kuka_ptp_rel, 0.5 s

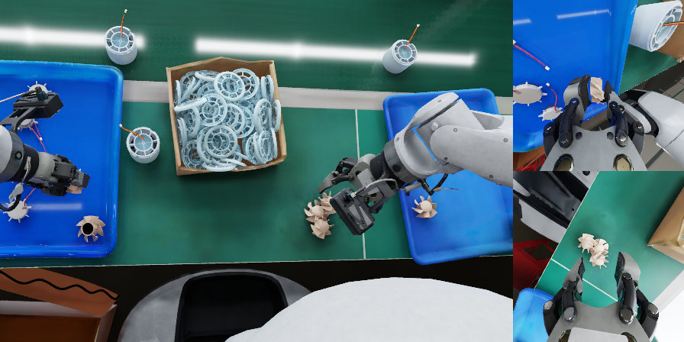R joints -16 -40 -17 -99 -73 -51 4, 255 -115 65, -30 45 -84, 82 57 2, 56. L joints 49 -23 -20 -83 -12 -10 -52, 297 332 42, -5 -47 -88, -8 -88 48, 23. Camera 152 181 863, 19 -19 -96, -3 -98 19

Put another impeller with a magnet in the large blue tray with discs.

R: PTP_REL {A1 5.94, A2 -1.69, A3 -7.87, A4 0.67, A5 1.08, A6 2.82, A7 -2.59}
R: GRIP(57.1)
L: PTP_REL {A1 0.11, A2 -0.91, A3 0.27, A4 0.95, A5 0.82, A6 0.09, A7 0.47}
L: GRIP(46.1)
